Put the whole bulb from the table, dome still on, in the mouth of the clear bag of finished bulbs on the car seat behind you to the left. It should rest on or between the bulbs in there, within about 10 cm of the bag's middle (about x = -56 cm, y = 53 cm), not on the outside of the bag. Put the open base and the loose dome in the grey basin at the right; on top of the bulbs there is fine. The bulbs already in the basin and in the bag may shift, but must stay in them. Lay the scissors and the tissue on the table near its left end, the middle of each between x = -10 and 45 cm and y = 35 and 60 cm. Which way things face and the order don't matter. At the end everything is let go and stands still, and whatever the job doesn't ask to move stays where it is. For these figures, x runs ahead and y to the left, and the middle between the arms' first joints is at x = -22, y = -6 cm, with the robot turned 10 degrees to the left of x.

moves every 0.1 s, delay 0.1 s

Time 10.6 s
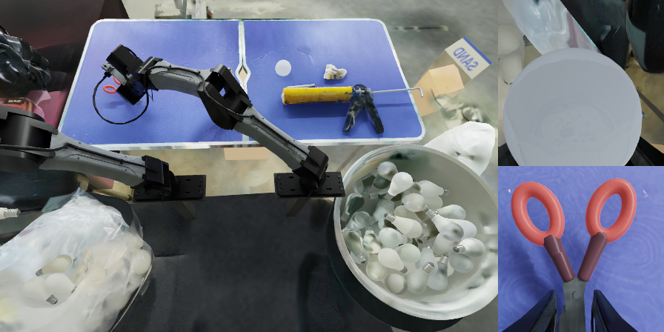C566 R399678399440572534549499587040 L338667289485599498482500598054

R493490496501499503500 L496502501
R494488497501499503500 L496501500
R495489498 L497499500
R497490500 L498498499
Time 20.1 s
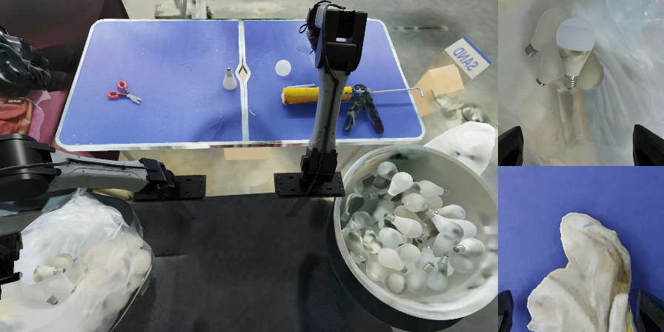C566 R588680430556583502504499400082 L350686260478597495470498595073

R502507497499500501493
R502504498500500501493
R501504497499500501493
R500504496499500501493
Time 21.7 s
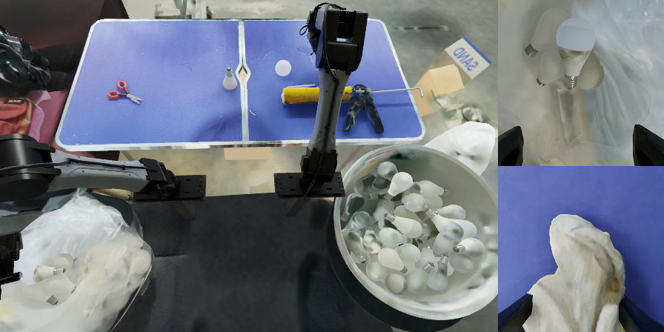C566 R590681431557582503505501400051 L350686260478597495470498595073

R497503495498500502507
R497503495498500502500
R497503495498500502500
R497503495498500502500
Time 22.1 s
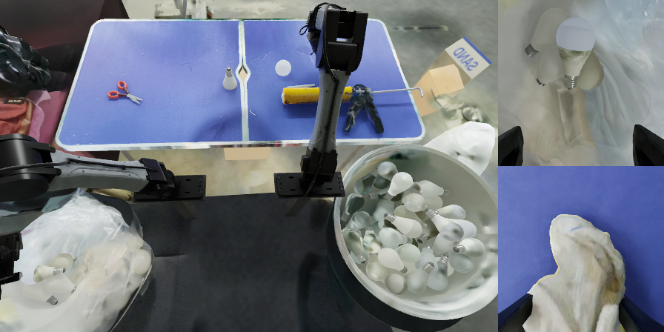C566 R590681431557582503505501400051 L350686260478597495470498595073

R497503495498500502500
R497503495498500502500
R497503495498500502500
R497503495498500502500
R497492495498496502500
R497482496498493502500
R490458494499484501500
R484435496501477501500
R466419496505470500500
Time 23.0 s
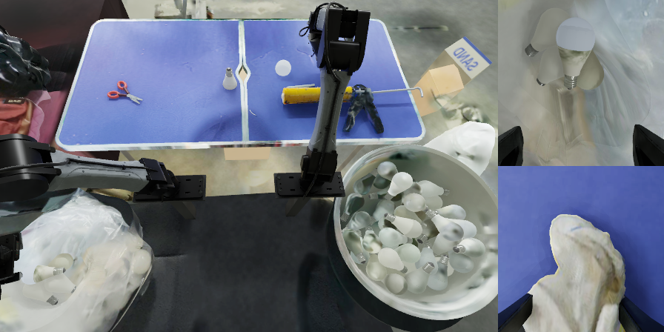C566 R588678425554584503515493401051 L350686260478597495470498595073

R451410501510466499500
R430427497510463498500
R418447495509463498500
R414469491508464499500
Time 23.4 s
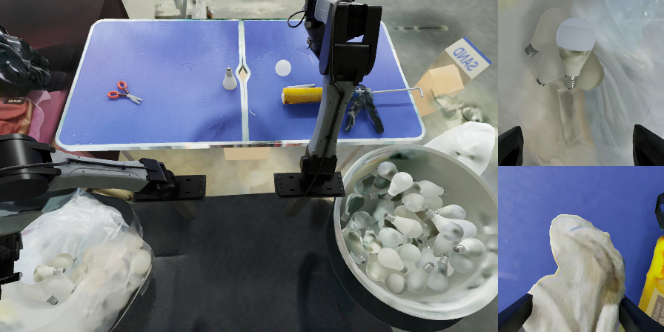C566 R567657420548584526552496415051 L350686260478597495470498595073

R416478489508465499500
R416479490510466500500
R415476492512467501500
R413475493514467502500
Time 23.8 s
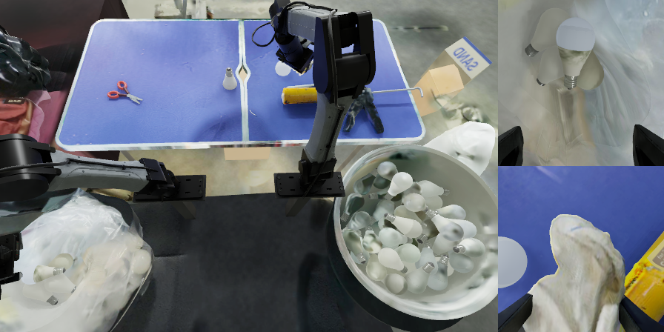C566 R544658412539584538577494436051 L350686260478597495470498595073

R412476492513467503500
R412477490512467504500
R411477489512468505500
R410477487512468506500
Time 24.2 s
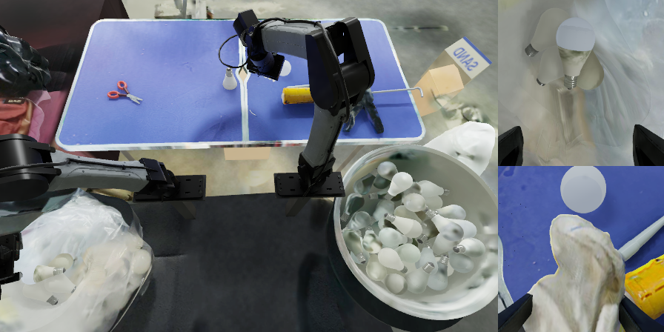C566 R518658405523583552594495467051 L350686260478597495470498595073

R409476486511468506500
R408475486511468507500
R407476485510467508500
R403477486509467508500
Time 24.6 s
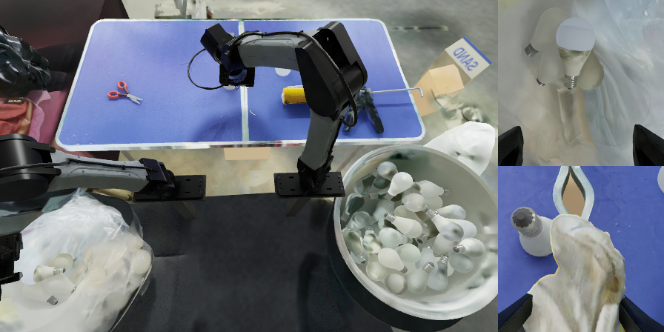C566 R493657397503581558600496501051 L350686260478597495470498595073

R400478486509467509500
R398477485509466510500
R398476482508466510500
R397475481508465510500
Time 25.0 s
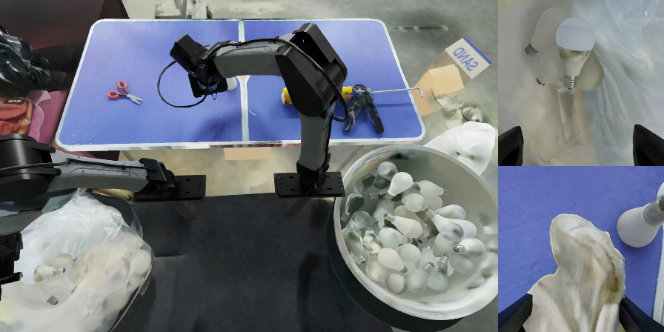C566 R467658390482581556594497535051 L350686260478597495470498595073

R396474479508465511500
R396474476507465511500
R397474474506464511500
R396476474506464511500
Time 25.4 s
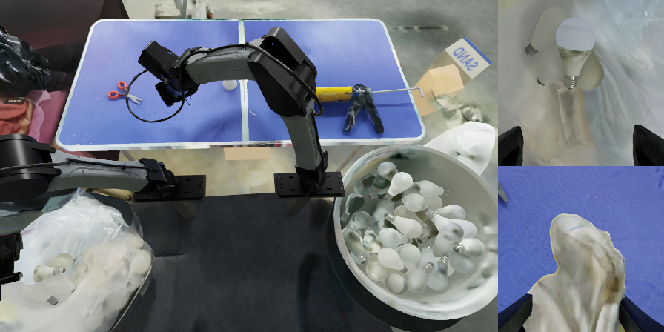C566 R439659383462579547577499564051 L350686260478597495470498595073

R398478472506463510500
R400486471505463509500
R403494469505463508500
R416514476504471507500
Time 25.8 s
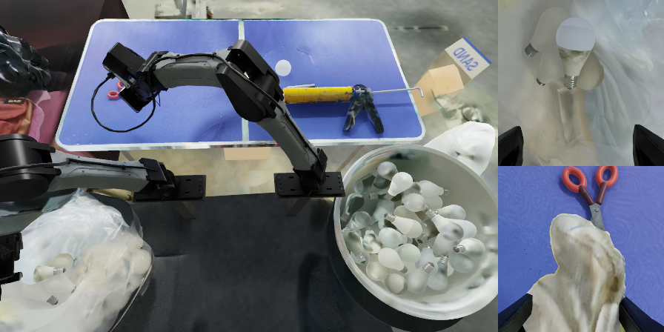C566 R409660377444576533551500586051 L350686260478597495470498595073

R429531482503479505500
R449537488502487504500
R462534493501492505500
R475517494501495506500
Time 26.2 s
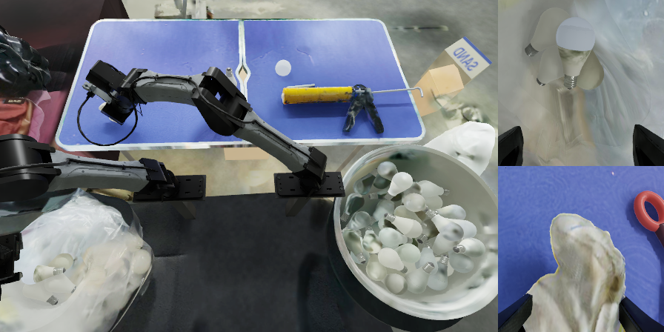C566 R395679375442578524537499593051 L350686260478597495470498595073

R476499495502497509500
R480493494502497508500
R481492494502497508500
R483492494502498507500
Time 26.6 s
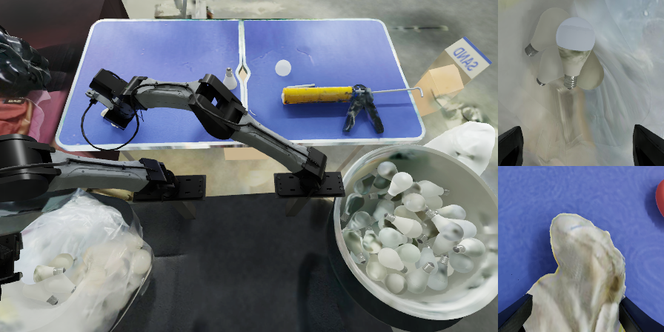C566 R393681375440576524536499593051 L350686260478597495470498595073

R484492494502498506500
R485493493501498506524
R485492493501498506524
R487492493501498505514
